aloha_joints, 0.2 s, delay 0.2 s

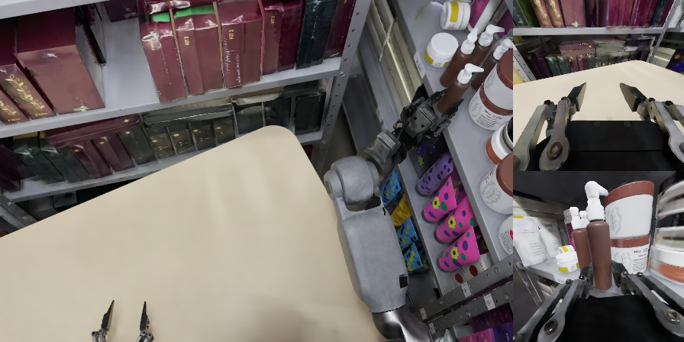R joints -39 73 24 89 19 -18 66, 617 -515 250, 53 -85 0, -85 -53 0, 34. L joints 125 -72 -33 -135 -9 -9 -1, 307 205 111, 96 -17 -23, -17 -98 -1, 64. Camera 109 -29 1181, 39 -5 -92, -14 -99 0
[2.178, -1.248, -0.568, -2.350, -0.157, -0.162, -0.015, 0.72, -0.685, 1.269, 0.419, 1.558, 0.332, -0.319, 1.147, 0.39]

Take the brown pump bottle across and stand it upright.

[2.115, -1.183, -0.584, -2.365, -0.210, -0.091, 0.033, 0.72, -0.775, 1.305, 0.354, 1.735, 0.314, -0.376, 1.214, 0.00]
